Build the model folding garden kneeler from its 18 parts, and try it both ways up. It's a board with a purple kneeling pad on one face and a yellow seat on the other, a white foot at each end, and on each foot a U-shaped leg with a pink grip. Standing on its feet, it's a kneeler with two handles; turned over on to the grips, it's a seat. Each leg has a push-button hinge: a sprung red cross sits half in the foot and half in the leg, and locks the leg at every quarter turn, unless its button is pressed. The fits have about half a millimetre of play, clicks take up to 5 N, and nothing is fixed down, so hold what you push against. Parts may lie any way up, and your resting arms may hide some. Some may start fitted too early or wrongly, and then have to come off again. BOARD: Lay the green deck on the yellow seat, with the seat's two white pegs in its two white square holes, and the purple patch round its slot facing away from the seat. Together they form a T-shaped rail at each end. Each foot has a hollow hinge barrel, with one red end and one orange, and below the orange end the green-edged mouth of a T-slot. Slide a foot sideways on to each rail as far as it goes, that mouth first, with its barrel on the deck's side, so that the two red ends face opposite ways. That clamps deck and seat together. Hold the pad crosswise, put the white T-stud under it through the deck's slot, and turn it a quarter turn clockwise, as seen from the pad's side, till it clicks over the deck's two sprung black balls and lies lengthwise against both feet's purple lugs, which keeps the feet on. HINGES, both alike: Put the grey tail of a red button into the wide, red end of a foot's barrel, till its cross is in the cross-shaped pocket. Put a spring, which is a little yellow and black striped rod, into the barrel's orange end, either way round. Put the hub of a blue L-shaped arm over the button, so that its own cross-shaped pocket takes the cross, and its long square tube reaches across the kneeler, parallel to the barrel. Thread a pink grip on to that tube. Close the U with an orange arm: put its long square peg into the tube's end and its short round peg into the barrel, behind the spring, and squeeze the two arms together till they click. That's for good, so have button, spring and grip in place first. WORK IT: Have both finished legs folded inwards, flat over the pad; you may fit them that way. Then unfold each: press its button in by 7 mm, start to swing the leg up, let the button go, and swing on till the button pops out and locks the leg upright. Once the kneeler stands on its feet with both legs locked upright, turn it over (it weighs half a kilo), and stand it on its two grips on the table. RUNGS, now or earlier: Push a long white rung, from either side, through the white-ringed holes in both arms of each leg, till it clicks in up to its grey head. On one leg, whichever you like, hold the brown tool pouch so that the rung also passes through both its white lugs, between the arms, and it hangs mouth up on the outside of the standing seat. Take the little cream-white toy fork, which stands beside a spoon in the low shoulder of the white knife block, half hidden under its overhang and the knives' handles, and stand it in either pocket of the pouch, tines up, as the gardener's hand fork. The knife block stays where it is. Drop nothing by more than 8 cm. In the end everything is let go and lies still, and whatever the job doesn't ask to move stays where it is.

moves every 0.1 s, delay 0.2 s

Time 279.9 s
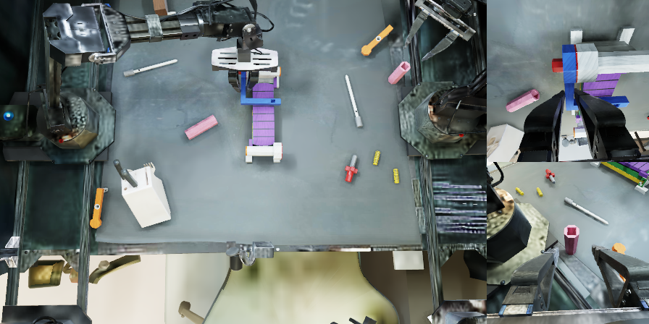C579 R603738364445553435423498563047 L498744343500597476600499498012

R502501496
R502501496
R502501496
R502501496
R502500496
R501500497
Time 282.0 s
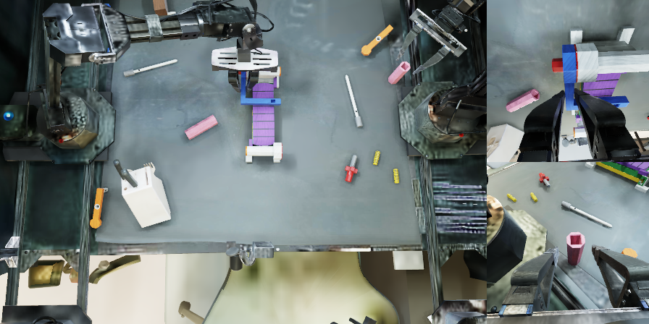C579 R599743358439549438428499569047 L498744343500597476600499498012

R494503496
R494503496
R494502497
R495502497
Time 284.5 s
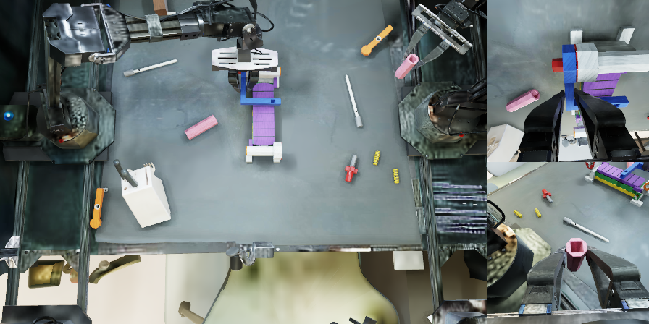C579 R596729354440550437429502570024 L498744343500597476600499498012

R495482503493508482490
R494485502493508482490
R494487502494509482490
R494487503495509481490
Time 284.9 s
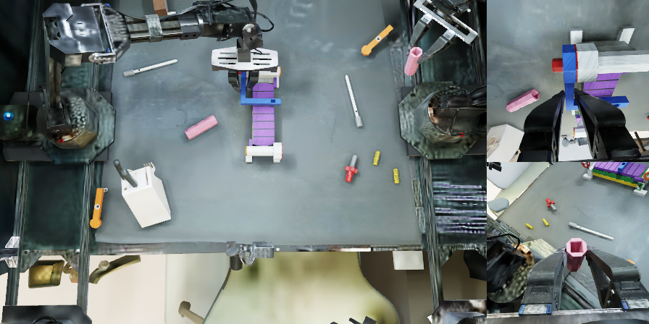C579 R595721353446556437438523575024 L498744343500597476600499498012

R493488503495510482490
R493488503496510482490
R492488503496511482490
R491488503497511482490
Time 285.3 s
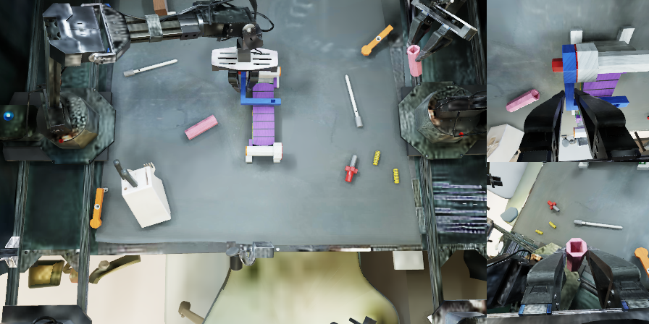C579 R593717352453563438455544578024 L498744343500597476600499498012

R491489503498511483490
R491489502498511483490
R490490503499513484490
R489490503499513484490
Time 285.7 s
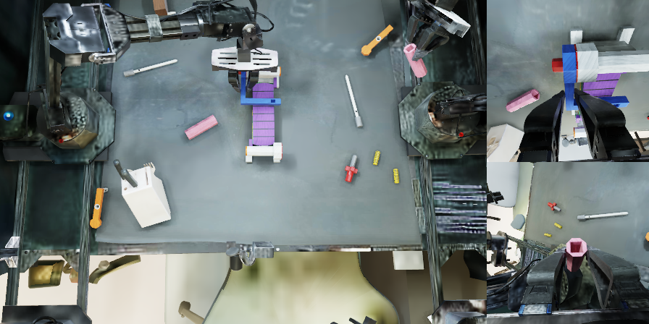C579 R590714351461569440479557579024 L498744343500597476600499498012

R488491503500514484490
R488491503500514485490
R488491503501514485490
R487491504501515486490
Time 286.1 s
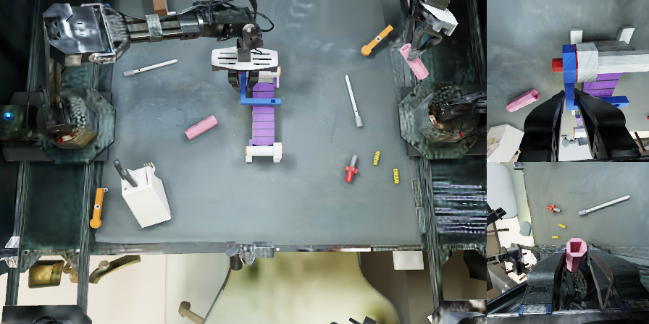C579 R587711350468575442507562578024 L498744343500597476600499498012

R486492503502515486490
R486492503503516487490
R485493503503516487490
R485493503503517488490
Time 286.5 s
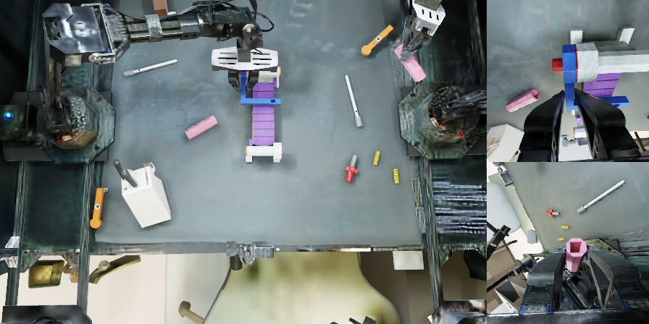C579 R584710349474581447535559573024 L498744343500597476600499498012

R485493503503517489490
R484493503504518489490
R484494502504518490490
R483495503504519491490
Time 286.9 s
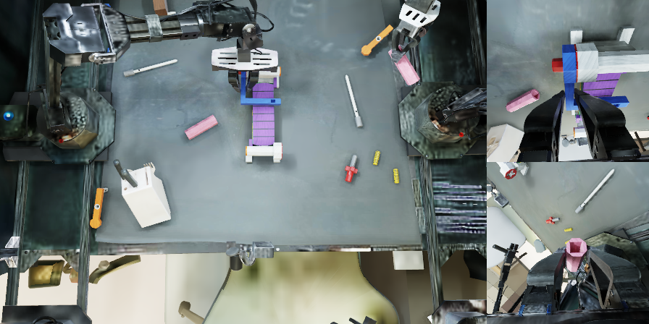C579 R580709348479586453560549563024 L498744343500597476600499498012

R483496503504519491490
R483496503505519492490
R482496502505519493490
R482496503505520494490
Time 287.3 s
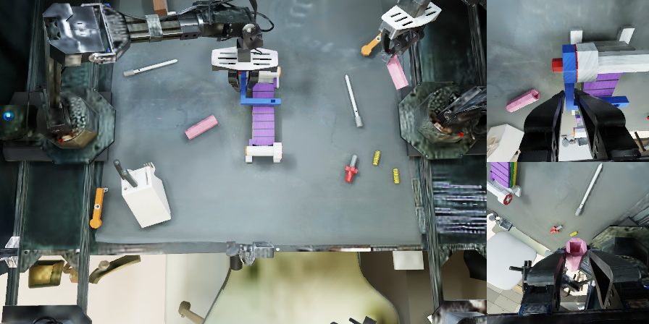C579 R575709347482590459580537547024 L498744343500597476600499498012

R482497503505521494490
R482497503505521495490
R482498503505521496490
R481498503505521497490
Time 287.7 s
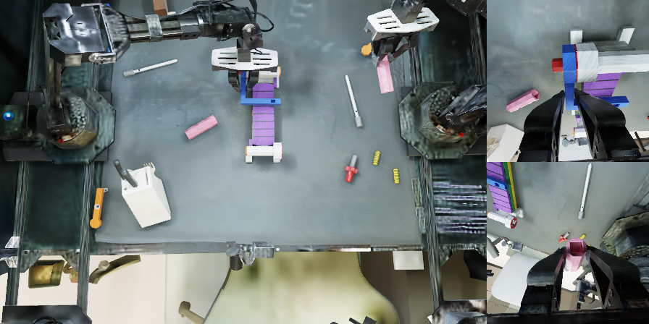C579 R571710346484593467594525525024 L498744343500597476600499498012

R481499503504521498490
R481500502504521498490
R481501502504522499490
R482502501504522499490
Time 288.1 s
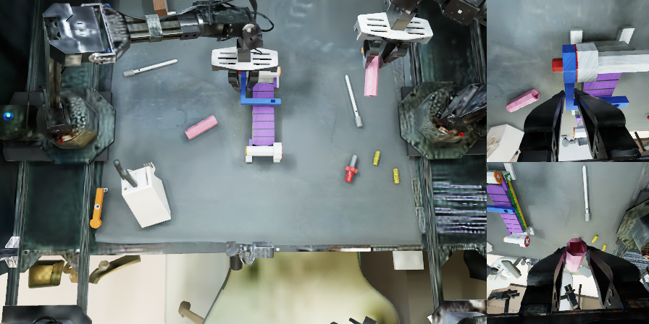C579 R566711345483595474599517499024 L498744343500597476600499498012

R483505501503522500490
R484506500502522500490
R484506501502522501490
R484507500501522502490
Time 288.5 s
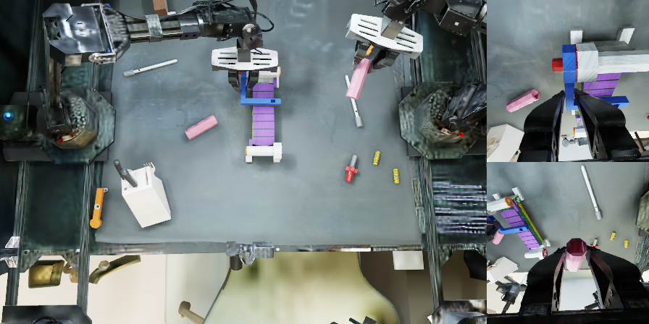C579 R561713344480596482595514472024 L498744343500597476600499498012

R484508501501522503490
R484508501501522503490
R485509501500522504490
R485509500499522505490
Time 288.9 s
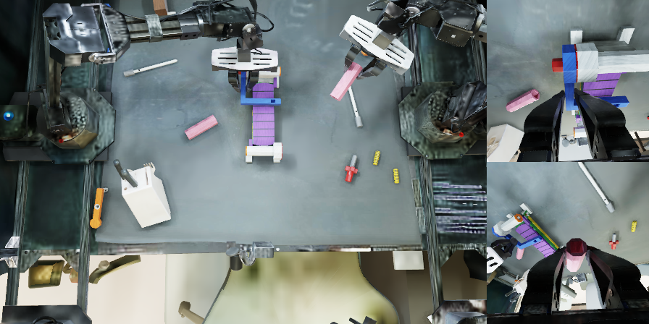C579 R557716343476596488583514446024 L498744343500597476600499498012

R485510500499522505490
R485511500498521505490
R486511500498521506490
R486511501497521507490
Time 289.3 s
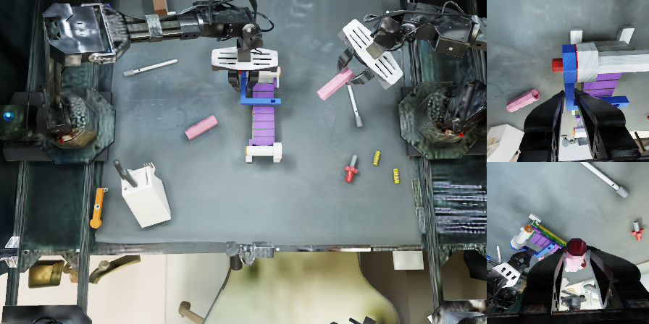C579 R553720342470595493564515424024 L498744343500597476600499498012

R487511500496520507490
R487512500495520507490
R487512501495520508490
R487513501494520508490
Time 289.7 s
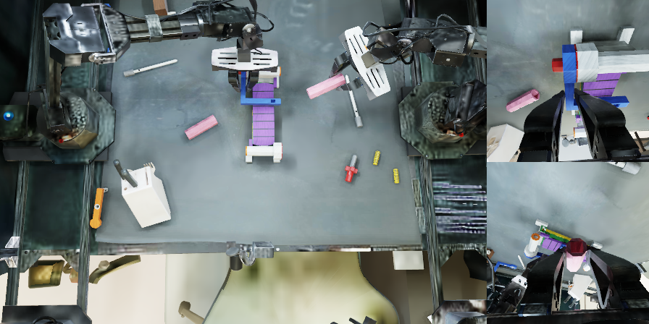C579 R550725342463593497540513409024 L498744343500597476600499498012

R489515501493519508490
R489517500492519508490
R490526500493516507490
R491531500495512505490
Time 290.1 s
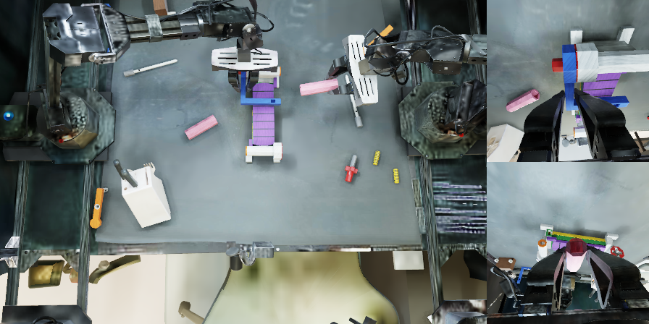C579 R547730341455589500515507401024 L498744343500597476600499498012

R493525502497507504490
R493521501499504502490
R492519500
R492517500
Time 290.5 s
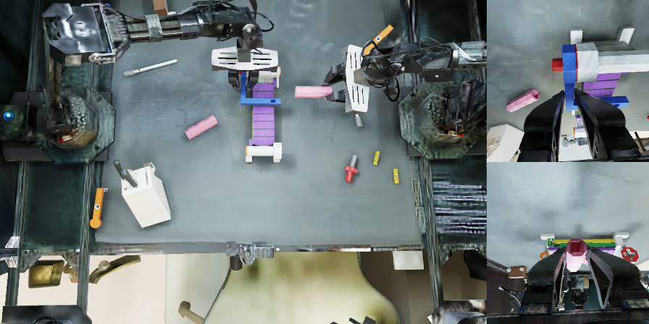C579 R545739341451587500501501400024 L498744343500597476600499498012

R493515499
R494512500
R494510500
R495506501
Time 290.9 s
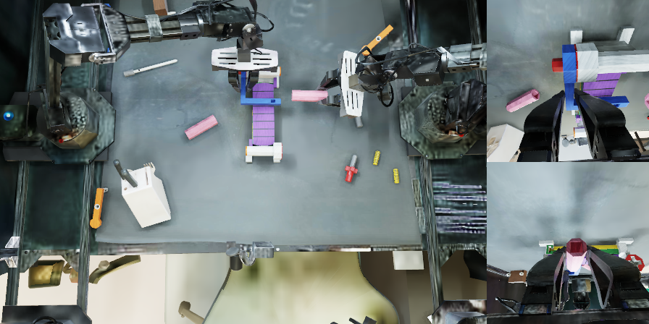C579 R544745340451587501500501400024 L498744343500597476600499498012

R494503500
R493502499
R492502498
R490500499
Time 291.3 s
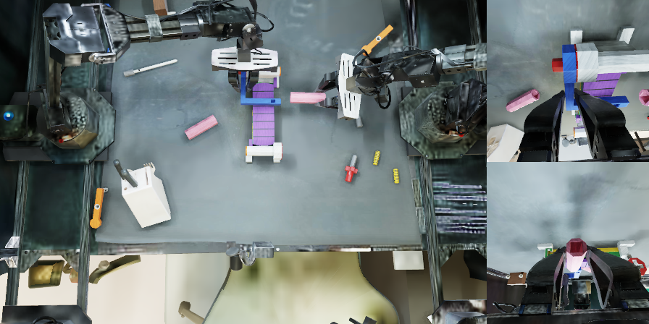C579 R543747340451587501499500400024 L498744343500597476600499498012

R490498500
R490497501
R491496502
R492496502
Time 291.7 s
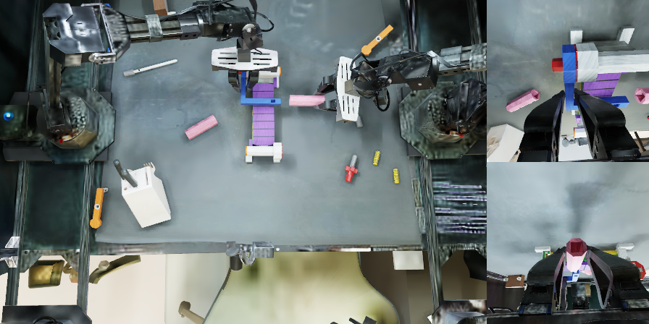C579 R543748338452588500500500400024 L498744343500597476600499498012

R491495502
R492496502
R494497502
R496498501
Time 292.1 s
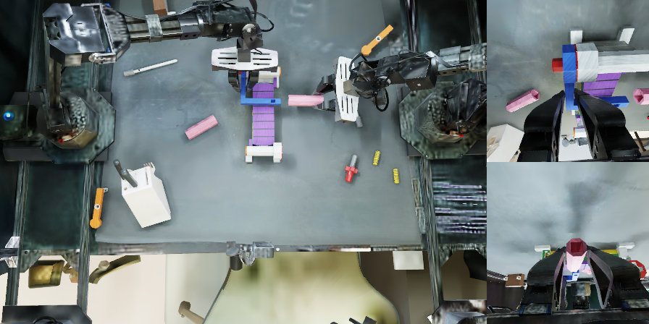C579 R542748339451587501500501400024 L498744343500597476600499498012

R498498501
R499499500
hold
hold
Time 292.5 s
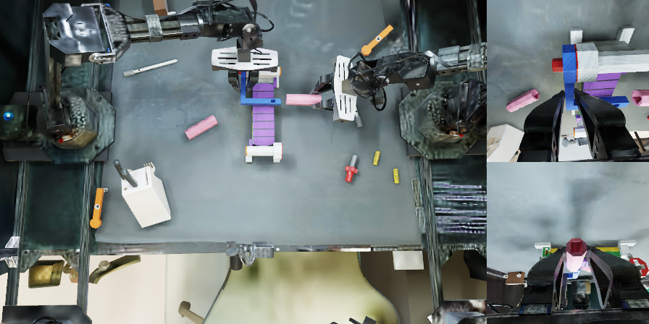C579 R540747339450587501500501400024 L498744343500597476600499498012

hold
R500500499499499500490
R499499498
R499499497499498500490
R498499498
R498499498
R497500499
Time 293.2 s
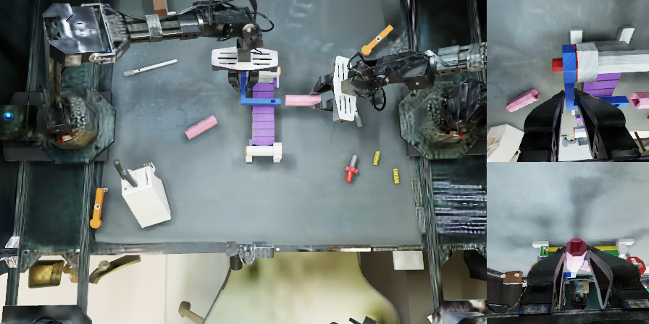C579 R540747338450587500501500400024 L498744343500597476600499498012

R497500499
R498501499
R498500499
hold
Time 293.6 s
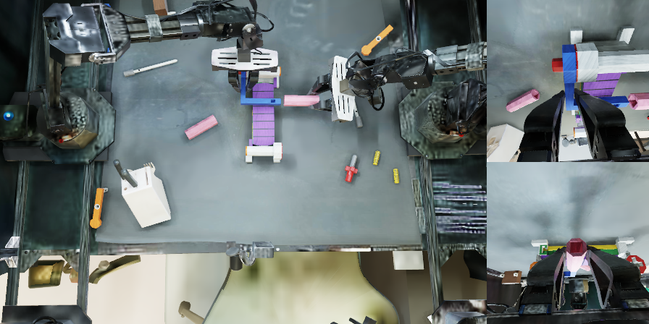C579 R539746338450587499502500400024 L498744343500597476600499498012

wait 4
R499501499
hold
R497500500
R495499500
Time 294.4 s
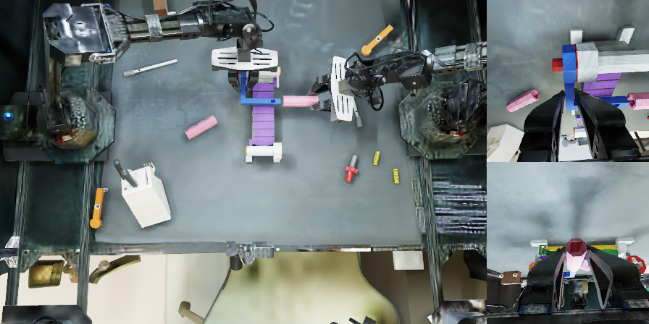C579 R538747338450587499502500400024 L498744343500597476600499498012

R495499501
R495500500
R494500500
R493499500
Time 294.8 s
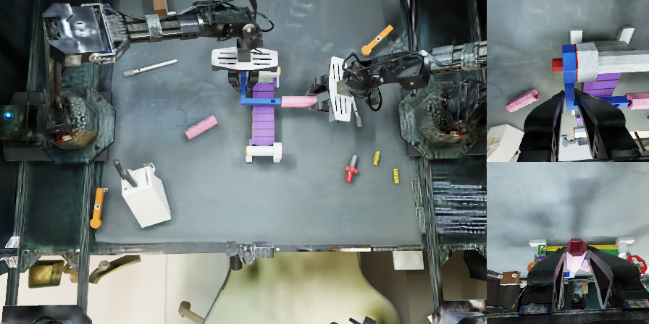C579 R537747337451587499502500400024 L498744343500597476600499498012

R493499500
R495499500
R495500500
R493499500
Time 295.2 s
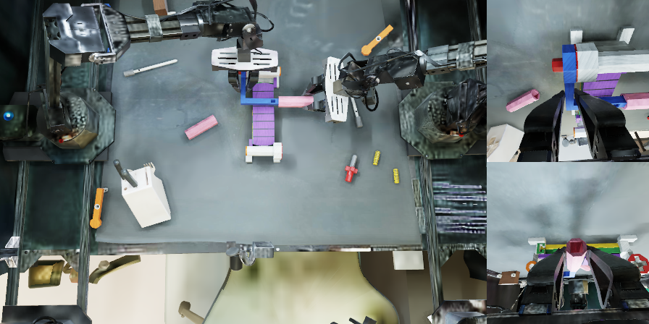C579 R535747337451587499502500400024 L498744343500597476600499498012

R493499501
R493499501
R493498500
R493499500
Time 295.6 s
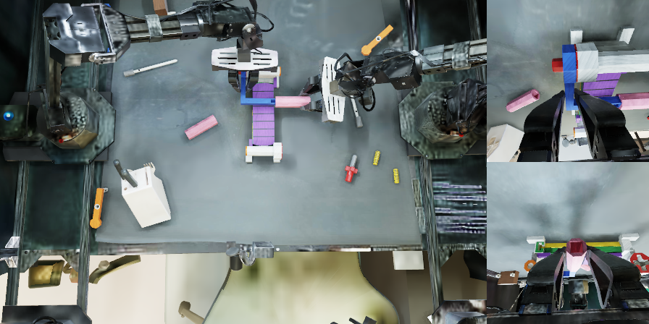C579 R533747337451587499502500400024 L498744343500597476600499498012

R493499500
R495499500
R494498500
R493498500
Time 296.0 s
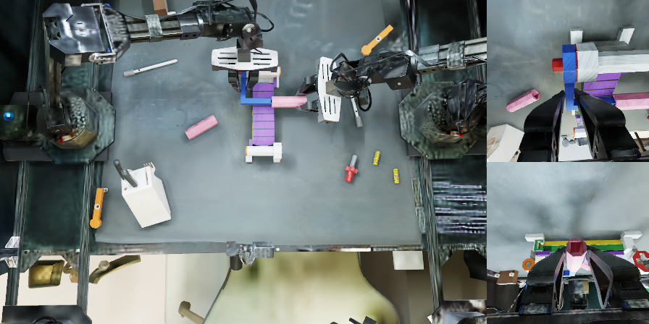C579 R531747337451587499502500400024 L498744343500597476600499498012

R493498501
R493499500
R493498501
R494499500
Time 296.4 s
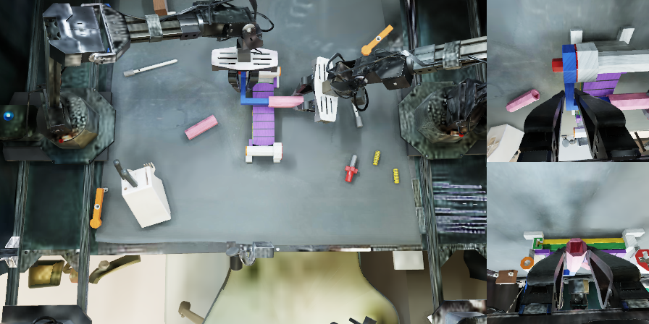C579 R529747337451587499502500400024 L498744343500597476600499498012

R493499500
R494499500
R494499500
R494499500
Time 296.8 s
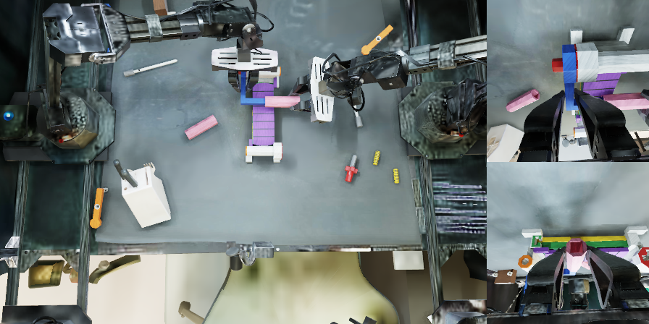C579 R527747337450587499502500400024 L498744343500597476600499498012

R493498500
R494499500
R494499500
R493499501
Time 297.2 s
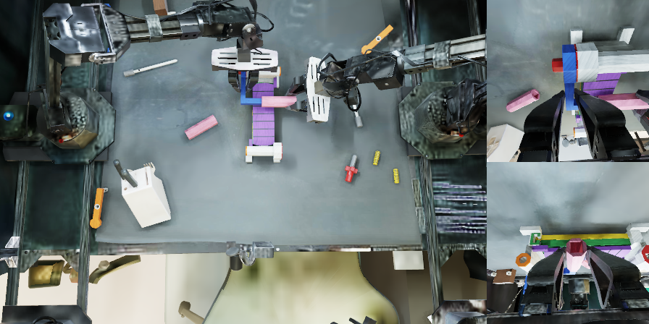C579 R525747337450587499502500400024 L498744343500597476600499498012

R493499500
R495499500
R495498500
R494498500
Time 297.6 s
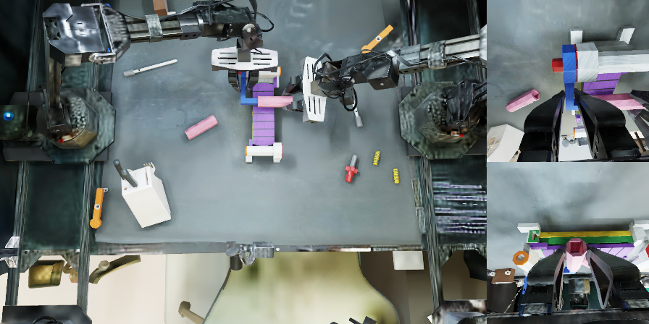C579 R522747337450587499502500400024 L498744343500597476600499498012

R493498500
R493499500
R493498500
R494498500
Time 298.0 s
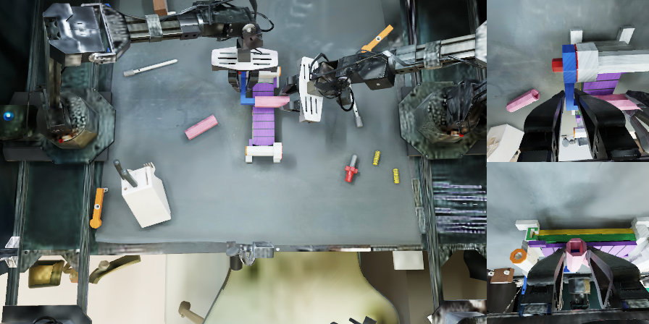C579 R520747337450587499502500400024 L498744343500597476600499498012

R494499500
R495499500
R496499500
R494498500
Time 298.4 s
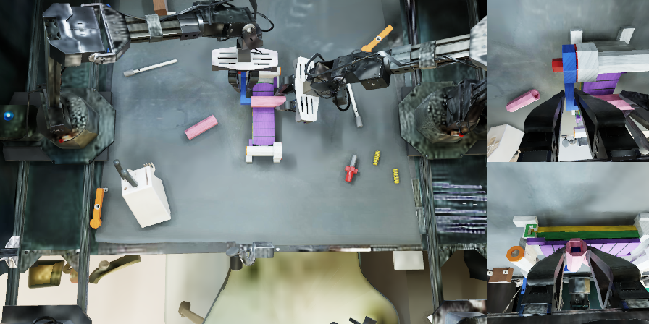C579 R518747338450587499502500400024 L498744343500597476600499498012

R495498500
R497498500
hold
R498498500
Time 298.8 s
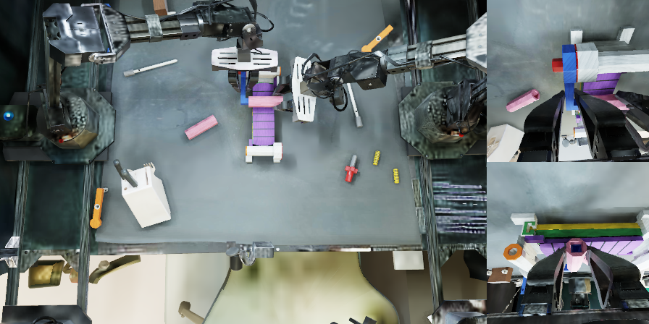C579 R517747338451587499502500400024 L498744343500597476600499498012

R498498500
R499498500
hold
R499498500
R499498500
R499498500
R499498500
hold
R500499500500499500514
R499499500500499500510
R500499500501500500508
hold
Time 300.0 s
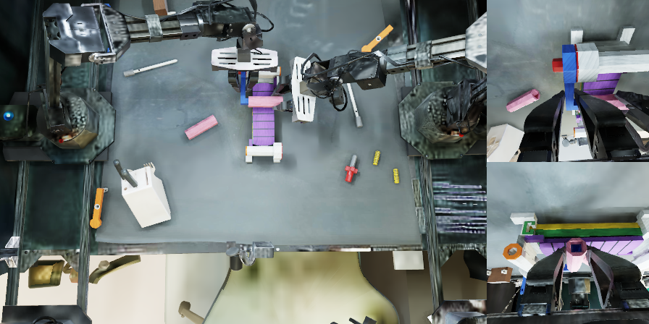C579 R516747337450587499502500400029 L498744343500597476600499498012

hold
R502501500
R504496500
R507491500
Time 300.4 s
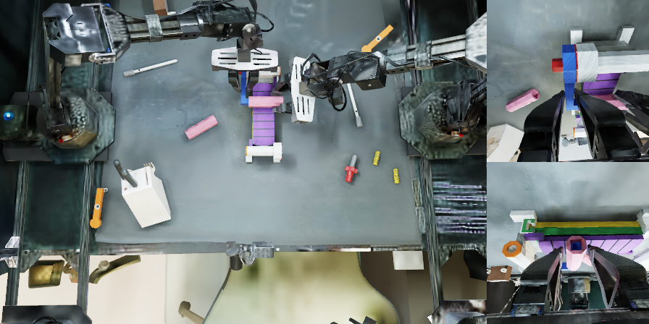C579 R516747337450587500502501400033 L498744343501597476600499498012

R512483500500499499500
R517479499501498498500
R522482495504494495500
R524487491507489493500
